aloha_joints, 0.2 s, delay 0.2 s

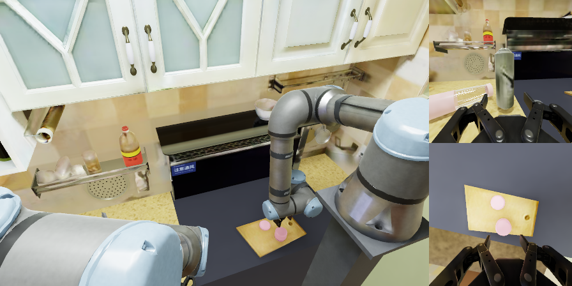R joints -92 -201 -83 13 90 -17, 400 -454 137, 0 0 -100, 24 -97 0, 73. L joints -116 -236 -45 -79 -112 180, 359 96 101, 100 -6 0, -6 -100 0, 87. Camera -214 114 1203, 75 -26 -61, -32 -95 0
[-2.017, -4.120, -0.782, -1.385, -1.960, 3.136, 1.00, -1.613, -3.500, -1.448, 0.235, 1.575, -0.291, 0.83]

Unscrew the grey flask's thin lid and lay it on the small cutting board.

[-1.904, -4.081, -0.691, -1.511, -1.847, 3.136, 1.00, -1.613, -3.500, -1.448, 0.235, 1.575, -0.291, 0.84]
